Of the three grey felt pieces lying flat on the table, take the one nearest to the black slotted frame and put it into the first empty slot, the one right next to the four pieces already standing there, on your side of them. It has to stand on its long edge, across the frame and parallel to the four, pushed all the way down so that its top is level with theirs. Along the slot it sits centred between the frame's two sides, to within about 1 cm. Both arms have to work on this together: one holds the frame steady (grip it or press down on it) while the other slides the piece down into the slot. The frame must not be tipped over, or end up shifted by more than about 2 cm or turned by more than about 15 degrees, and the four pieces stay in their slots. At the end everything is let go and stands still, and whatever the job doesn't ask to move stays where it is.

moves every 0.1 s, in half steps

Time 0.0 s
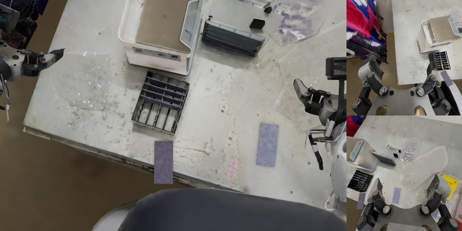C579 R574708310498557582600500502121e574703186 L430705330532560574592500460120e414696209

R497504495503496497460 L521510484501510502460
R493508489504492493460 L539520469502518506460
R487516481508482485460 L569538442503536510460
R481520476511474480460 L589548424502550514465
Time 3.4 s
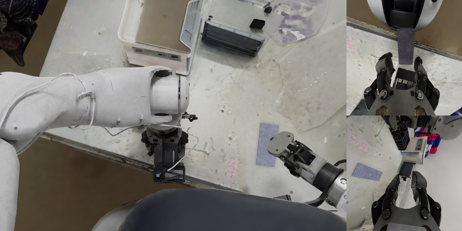C579 R550732280429541558475409534031e616672175 L493766277502594465400502501055e437654279

L497510503
L499510502e517496502
L499512502e519494501
L496508507
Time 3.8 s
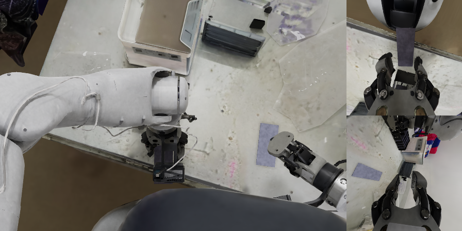C579 R550732280429541558475409534031e616672175 L493769277502593464400502501055e439654279

L496508507
L500510506501500502500
L499510502
L498510501
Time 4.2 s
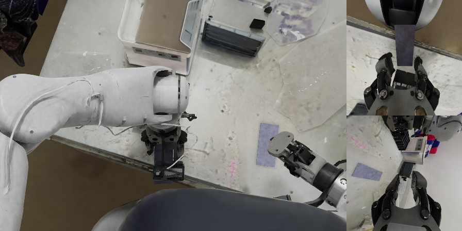C579 R550732280429541558475409534031e616672175 L493770278501594465400501501055e441655278

L496512501
L498512501
L499510498e515496500
L499508498e515494502
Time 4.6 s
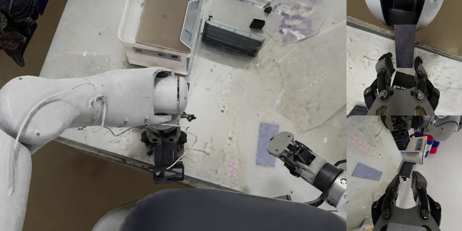C579 R550732280429541558475409534031e616672175 L493772278501593464400501500055e442656278

L500500500500500500500
hold
hold
hold
L500502500500500500495
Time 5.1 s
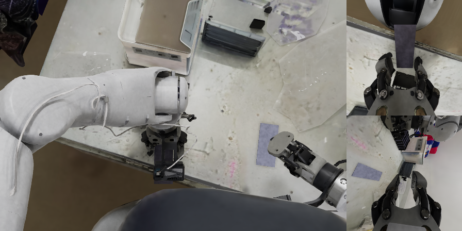C579 R550732280429541558475409534031e616672175 L493772278501593464400501500054e443655278

L500502500500500500495
L500502500500500500490
L500504500500500500490
L499504498500500500490
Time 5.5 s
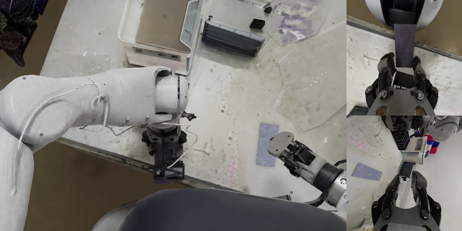C579 R550732280429541558475409534031e616672175 L493772278501593464400501500045e443655278

L499504498500500500490
L499504498500502500495
L499504498500502500495
L499504498502500499495
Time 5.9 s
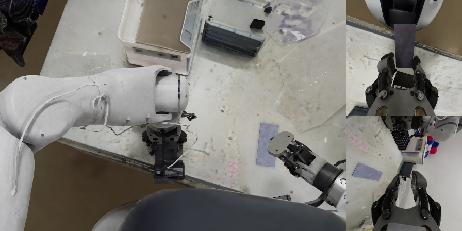C579 R550732280429541558475409534031e616672175 L493772278501593463400501500045e444655278

L499504498502500499505
L498504499
L498504499
L498504499
L499494496
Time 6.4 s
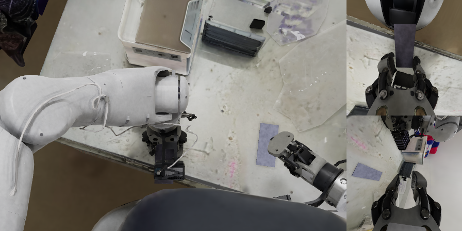C579 R550732280429541558475409534031e616672175 L493772278501593464400501500045e443655278

L501484496
L505468495498492501500
L510460499496484501500
L511464501494472502500
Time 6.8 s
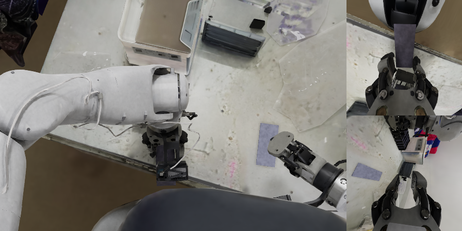C579 R550732280429541558475409534031e616672175 L494766277503593462400500492045e440652279

L511470503493464504500e483486505
L511476501491460505500e483488505
L507478504493462506500
R493502498 L505480505493462504500
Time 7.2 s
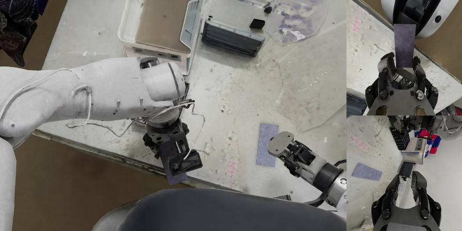C579 R550732280429541558475409533031e616672175 L496762278511591459407495464045e436651280

R488504495 L508480500490462503500
R477504492 L508482500490460503500e482490501
R471506491 L511484501490460503500e487482506
R469506492 L502486508493462506500
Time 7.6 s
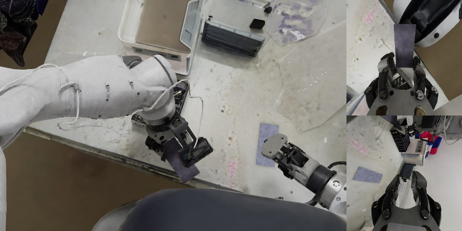C579 R546733279430541558475409534031e615674174 L498758278521588458421490439045e431650280

R471506493 L503486505493462506500
R472504497 L509484504491462505500
R473504499 L509484504491462505500e489478505
R475504500 L507486504493462504500e489474507
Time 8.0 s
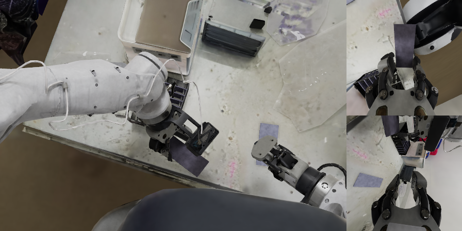C579 R541735278430541558475409534031e613676174 L501756278530586459442483420045e427649280

R475504500 L502488508493462506500
R476506502 L503486505491462505500
R476506502 L506486507491462505500
R479506506 L508486508493462504500
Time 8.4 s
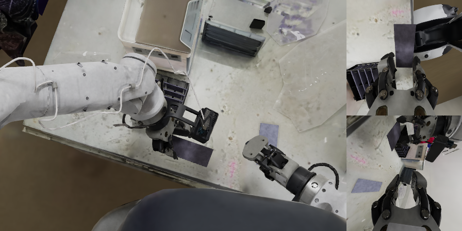C579 R537736279429541558475409533031e611679175 L502754280538585464468476409045e424647280

R481508505 L508486508493462504500
R481508507 L508486508491460505500
R481510507 L510486508491460505500
R482510509 L510488508493462504500
